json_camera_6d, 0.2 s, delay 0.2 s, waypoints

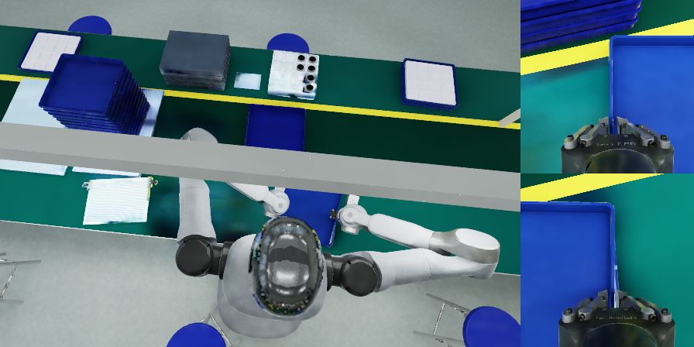R 353 202 1294, 6 15 99, 95 31 -10, 14. L 84 113 1320, 10 1 100, 94 31 -10, 14. Camera 1329, 1 -34 -94
{"right": {"position": [0.353, 0.202, 1.294], "rotation": [0.321, -0.939, 0.125, 0.945, 0.310, -0.101], "gripper": 0.014}, "left": {"position": [0.084, 0.113, 1.320], "rotation": [0.314, -0.949, -0.018, 0.945, 0.314, -0.097], "gripper": 0.014}}

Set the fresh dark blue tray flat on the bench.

{"right": {"position": [0.353, 0.201, 1.292], "rotation": [0.326, -0.937, 0.127, 0.944, 0.315, -0.099], "gripper": 0.000}, "left": {"position": [0.084, 0.112, 1.318], "rotation": [0.314, -0.949, -0.018, 0.944, 0.314, -0.097], "gripper": 0.000}}
